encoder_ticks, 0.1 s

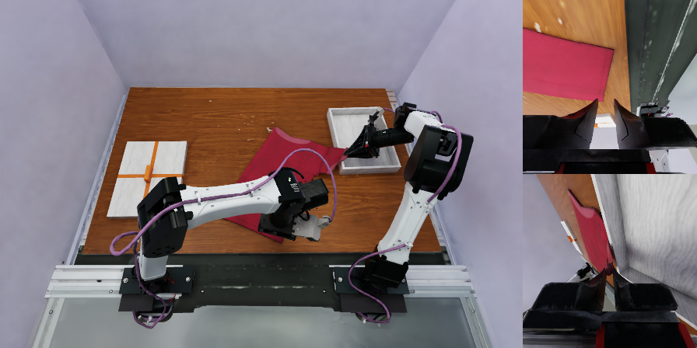R joints -16 129 94 -55 -50 2, 408 -291 69, 23 73 -64, -20 -61 -77, 11. L joints -71 112 92 -70 -1 34, 138 -4 98, 2 1 -100, -97 24 -2, 30. Camera -118 20 844, 49 -1 -87, 0 -100 2
1862,3513,3119,1420,1477,2065,11,1240,3327,3091,1248,2033,2436,30

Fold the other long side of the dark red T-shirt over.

1862,3513,3119,1420,1477,2065,0,1218,3375,3120,1260,2043,2491,30
